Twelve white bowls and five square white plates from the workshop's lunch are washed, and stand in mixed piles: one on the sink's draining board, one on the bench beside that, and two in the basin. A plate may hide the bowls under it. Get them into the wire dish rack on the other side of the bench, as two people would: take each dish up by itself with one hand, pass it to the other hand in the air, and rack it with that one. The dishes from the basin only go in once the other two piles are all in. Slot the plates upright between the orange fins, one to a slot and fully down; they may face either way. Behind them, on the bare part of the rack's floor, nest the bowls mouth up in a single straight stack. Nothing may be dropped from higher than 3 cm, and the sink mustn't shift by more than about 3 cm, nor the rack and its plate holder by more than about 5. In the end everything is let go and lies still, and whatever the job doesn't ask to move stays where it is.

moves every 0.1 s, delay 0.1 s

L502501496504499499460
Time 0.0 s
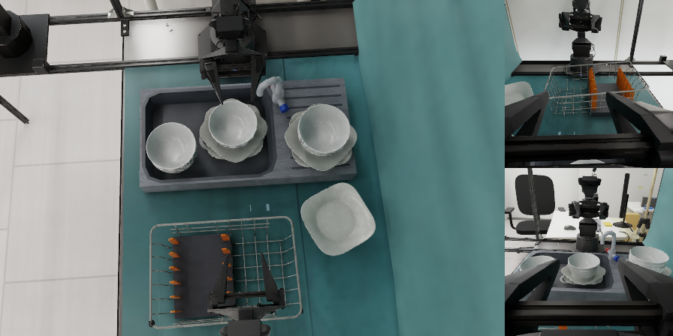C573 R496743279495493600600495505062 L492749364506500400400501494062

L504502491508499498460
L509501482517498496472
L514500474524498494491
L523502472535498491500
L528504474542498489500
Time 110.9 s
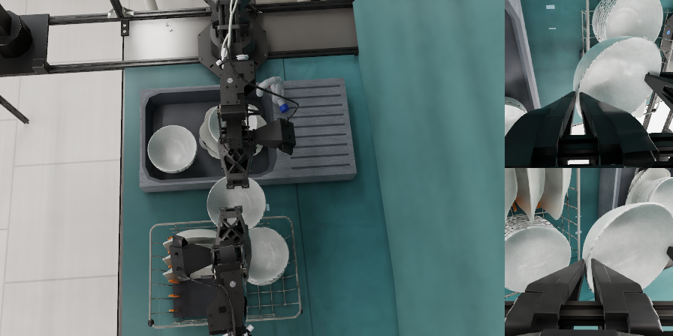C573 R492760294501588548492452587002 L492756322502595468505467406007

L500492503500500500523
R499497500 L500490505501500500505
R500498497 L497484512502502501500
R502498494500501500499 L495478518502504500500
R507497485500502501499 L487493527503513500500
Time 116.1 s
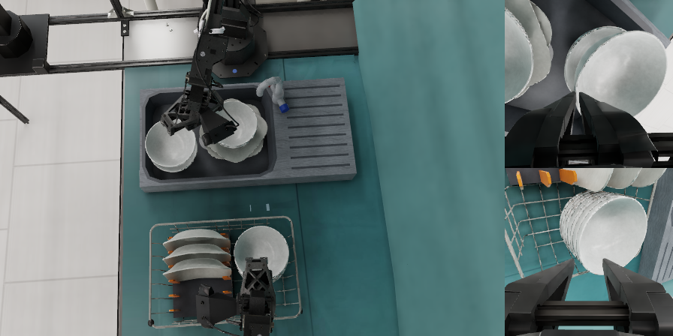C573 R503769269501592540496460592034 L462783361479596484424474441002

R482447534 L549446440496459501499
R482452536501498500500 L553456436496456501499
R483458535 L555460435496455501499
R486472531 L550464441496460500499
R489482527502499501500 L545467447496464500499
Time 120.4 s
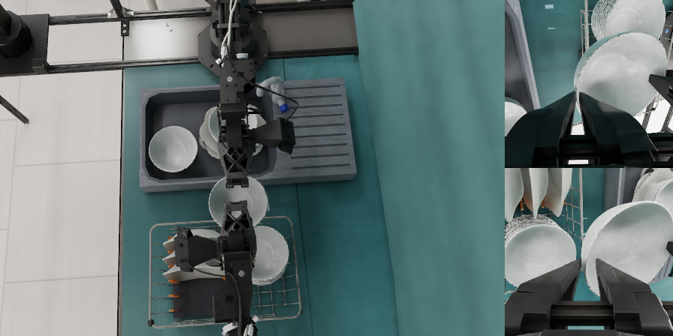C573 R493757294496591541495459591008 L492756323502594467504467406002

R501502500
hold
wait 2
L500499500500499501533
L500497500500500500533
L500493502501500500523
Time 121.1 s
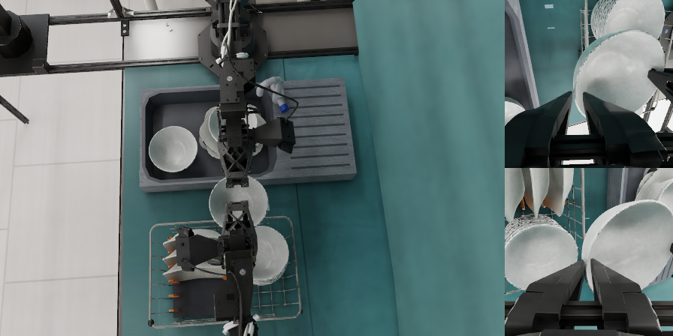C573 R494758294496592540495460592002 L492755323502594467504466406020

R499497500 L500489504501500500505
R501498497 L498481510
R502498494501501499500 L497474515501501500500
R507498485501502499500 L488487524501505500500
R510497478502503499500 L480502530501508500500
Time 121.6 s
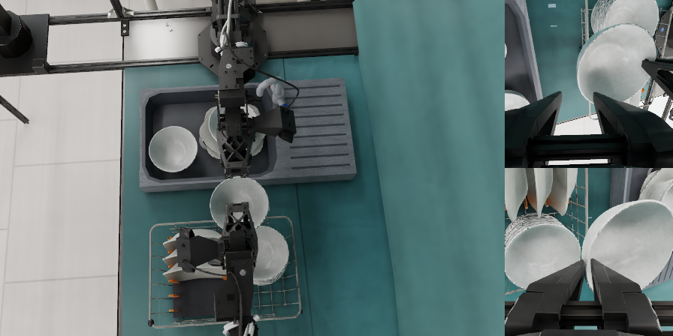C573 R494759293497592539495461592002 L492747327502594466504466406033

R515500468502505499500 L469528538503512500500
R518502462503507499500 L462546543504515500500
R520507459503508499500 L459556546505516500500
R520510459503508499500 L458559548505517500500
R516515468502506499500 L458561549505517500500
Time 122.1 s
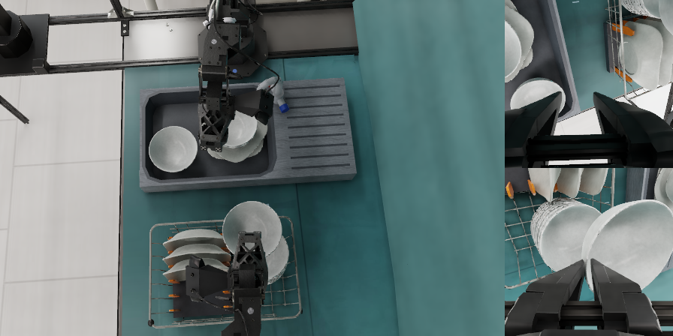C573 R501761277502591541501459591002 L478758344496594466487466407033

R512519477501504500500 L458561549505517499500
R506516489 L459562548505517499500
R503513496 L460564547505517499500
R500507500 L468562539505514498500
R500502501 L474559530505511498500
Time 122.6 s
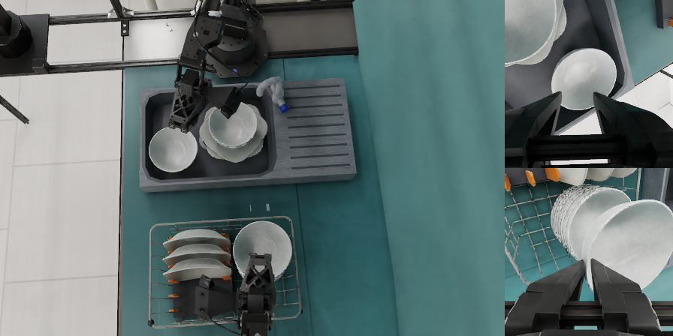C573 R505767269504591542505458591002 L461781363488595470464468412033

L485546518504506498500
L492538510504503498500
L498526507505501498500
L501520507505501498500
L501515507505501498500
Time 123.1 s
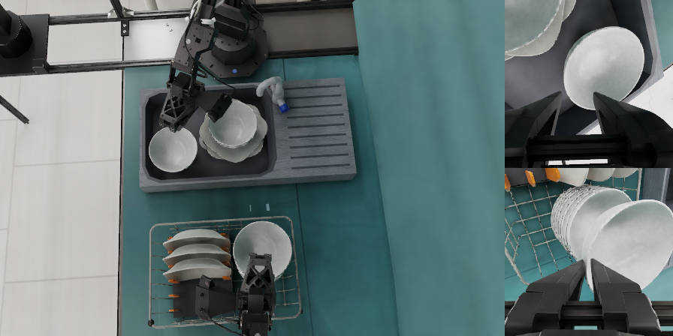C573 R505767270504591542505458590002 L455793367486594470458467416033

L501514507505500498500
L501514507505500498500
L501514507505501498500
L501510505504501499500
L501506504
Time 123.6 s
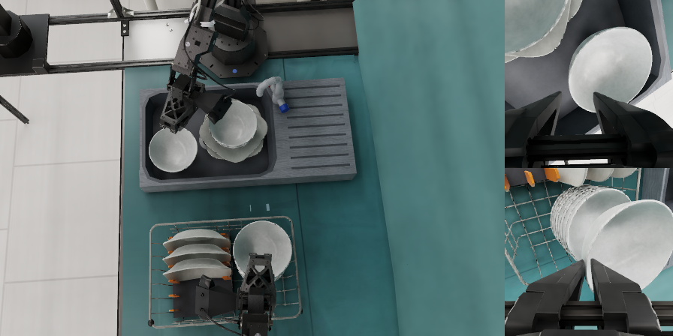C573 R505767270504591542505458590002 L455795368487595473457470415033

L501503502
L501502502
hold
hold
hold
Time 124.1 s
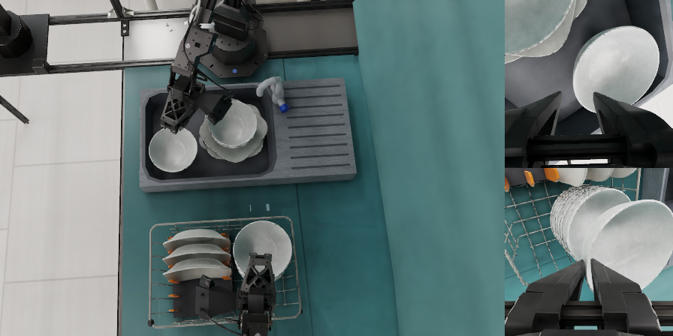C573 R505767270504591542505457590002 L455796369487596475457472414033

hold
R499507499 L501506500
R499514498500499500500 L502512500501500499500
R500524497 L501517497
R500530497501498500500 L499519494
R500528498 L499515494
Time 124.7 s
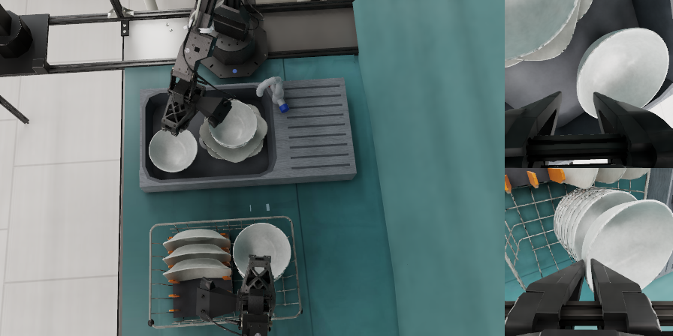C573 R505773269504591542504458590002 L455801369488596476456473414033

R500522499 L499510495
R500514500 L500504497499499500492
R500510500 L500501498499499500492
R500506500 L500500499499500500488
R500504499 L500500499500500500492
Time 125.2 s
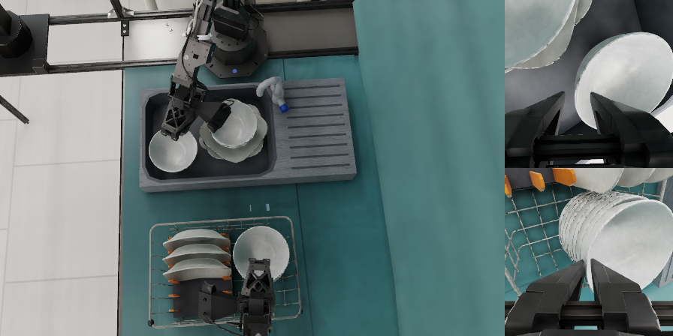C573 R505780269503590544503456590002 L454804368488596476456473414025

R500503499499500500517 L501500499500499500488
R500503499499500500517 L500500499500499500492
R500502499499500500512 L500500499500500500484
R500502499 L500500500500500500488
R500500498
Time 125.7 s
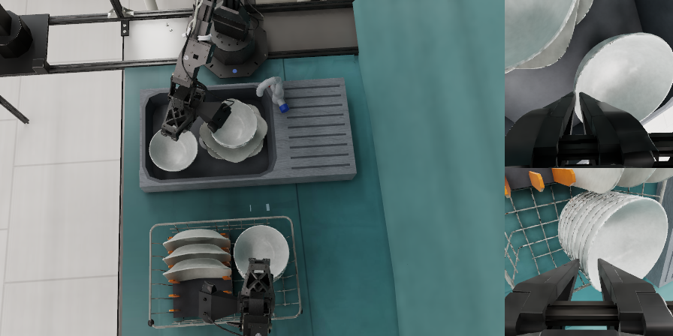C573 R505781269503590544503456590017 L454804368488596476456473414002

R500498497 L500500500
R500488494 L500493500
R500480491 L500486500
R497470498 L501467499
R495465506501499500500 L501451496
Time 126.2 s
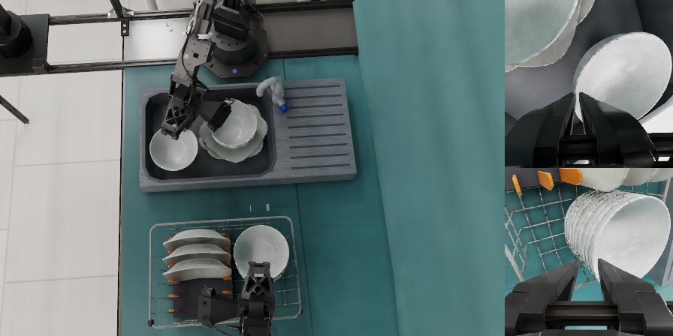C573 R504778266503591542503458591017 L455802369489597478456475414002

R490462524501497500525 L512437483496494501499
R486461538500496500525 L524431472495489502499
R482463550500496500514 L542439460494482502499
R481463556500495500500 L552449453494478502499
R481466557500495500500 L558457449494477501499
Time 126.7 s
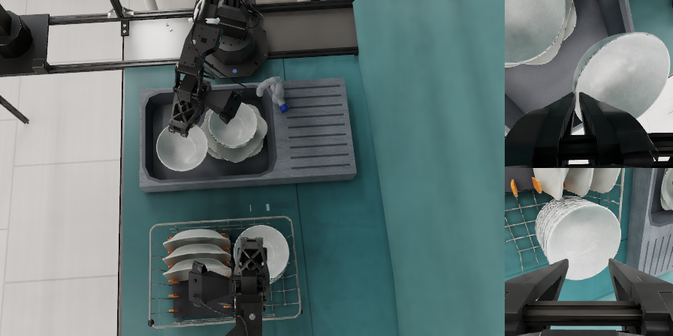C573 R500763280502591541500459591041 L464781361492596475469474409002

R481468557500496500500 L560462446495476501499
R484480550501496500500 L554468452495479500499
R486489543501497500500 L548470457495481500499
R491496529 L534476469495487499499
R493500518 L523481478496491499499
